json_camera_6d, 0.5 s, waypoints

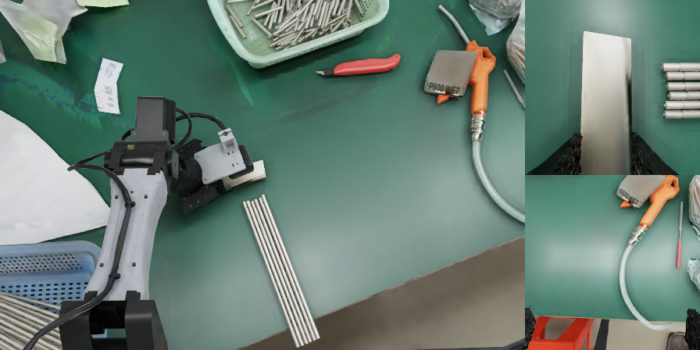R 369 -57 667, -18 -12 98, 93 -35 13, 94. L -67 11 930, 51 10 85, 33 89 -30, 33. Camera 912, 0 -31 -95
{"right": {"position": [0.369, -0.057, 0.667], "rotation": [-0.328, -0.929, -0.172, 0.927, -0.352, 0.133], "gripper": 0.094}, "left": {"position": [-0.067, 0.011, 0.930], "rotation": [0.793, -0.439, -0.423, 0.332, 0.893, -0.304], "gripper": 0.033}}

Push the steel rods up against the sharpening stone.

{"right": {"position": [0.369, -0.057, 0.667], "rotation": [-0.328, -0.929, -0.172, 0.926, -0.352, 0.133], "gripper": 0.094}, "left": {"position": [-0.063, 0.005, 0.900], "rotation": [0.785, -0.469, -0.405, 0.370, 0.879, -0.301], "gripper": 0.061}}
